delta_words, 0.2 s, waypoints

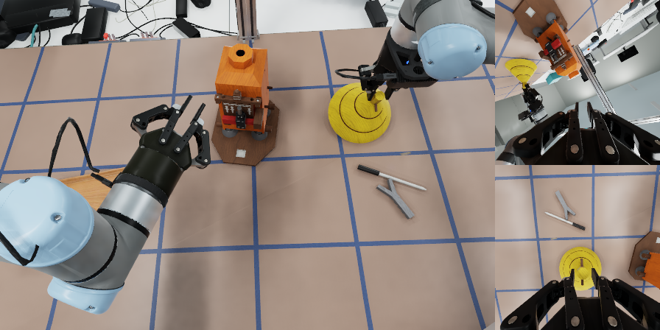R 277 623 466, 0 100 0, -100 0 -1, 39. L -114 434 311, 34 11 93, -79 -49 35, 21. Camera 798, -5 91 42, 100 5 0

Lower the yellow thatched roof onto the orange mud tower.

R down 7 tipaway 0 close 1 L right 0 close 1
